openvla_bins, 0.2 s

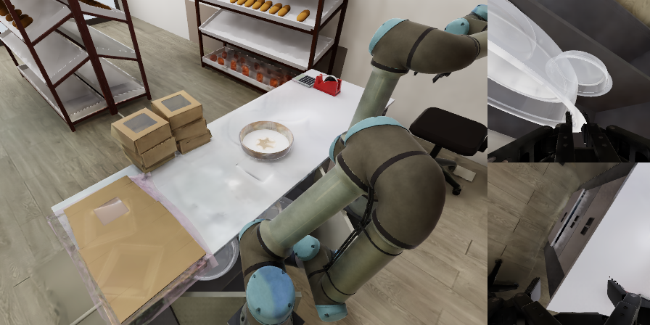R 828 -390 1275, -18 51 84, -94 -33 0, 88. L 76 340 1071, -71 10 69, -32 84 -44, 14. Camera 1275, 0 -73 -68

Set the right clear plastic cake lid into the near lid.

128 128 128 128 128 128 255 120 132 138 128 118 119 0
